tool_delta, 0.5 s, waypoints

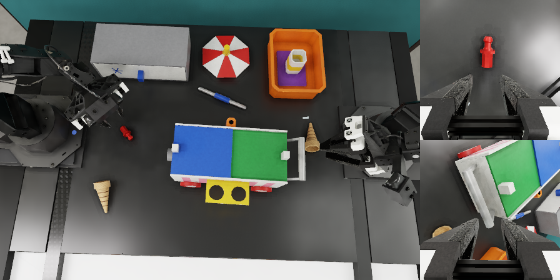R 265 620 139, -73 68 1, -63 -68 37, 30. L -246 731 250, 27 92 -27, -73 1 -68, 34. Camera 791, 1 97 26, 100 -1 0

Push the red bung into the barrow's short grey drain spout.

R501484521503495464499 L500499507499501499501
